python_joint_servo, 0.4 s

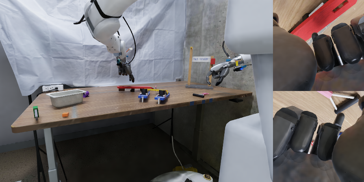R joints -106 -60 30 -104 -25 40 14, 330 -306 87, -5 20 -98, -97 -25 -1, 30, tips -70 -145 220, -69 -185 220, -31 -144 124, -10 -148 122, 4 -150 111. L joints 10 49 59 -87 26 -1 -24, 631 149 97, -1 -15 -99, 99 -10 0, 66, tips -60 124 229, -59 202 230, -23 143 133, -3 147 129, 11 154 117. Camera -321 512 228, 90 -39 -20, -40 -92 0
right.servo_j([-1.858, -1.052, 0.531, -1.824, -0.431, 0.694, 0.236])
right.gripper.move(0.030)
right.move_thumb(-0.070, -0.145, 0.220)
right.move_index(-0.069, -0.185, 0.220)
right.move_middle(-0.031, -0.144, 0.124)
right.move_ring(-0.010, -0.148, 0.122)
right.move_little(0.004, -0.150, 0.111)
left.servo_j([0.170, 0.849, 1.027, -1.515, 0.461, -0.017, -0.416])
left.gripper.move(0.066)
left.move_thumb(-0.060, 0.124, 0.229)
left.move_index(-0.059, 0.202, 0.230)
left.move_middle(-0.023, 0.143, 0.133)
left.move_ring(-0.003, 0.147, 0.129)
left.move_little(0.011, 0.154, 0.117)

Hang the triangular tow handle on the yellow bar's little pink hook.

right.servo_j([-1.866, -1.038, 0.533, -1.790, -0.443, 0.711, 0.220])
right.gripper.move(0.029)
left.gripper.move(0.068)
left.move_thumb(-0.060, 0.125, 0.229)
